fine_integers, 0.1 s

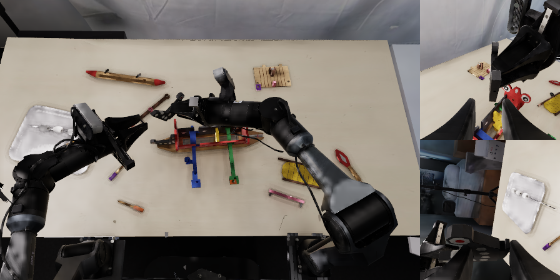R 319 59 288, 20 93 -31, 16 -34 -93, 31. L 273 147 313, 59 -76 -27, -76 -63 14, 20. Camera 7 2 933, 34 -2 -94, 0 -100 2
31893,5929,28798,-18948,-204,-3004,3100,27262,14727,31258,19536,-7923,13836,2006

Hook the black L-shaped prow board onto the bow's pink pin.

32043,6029,27940,-19040,13,-2779,40,27260,14730,31234,19544,-7933,13830,2085
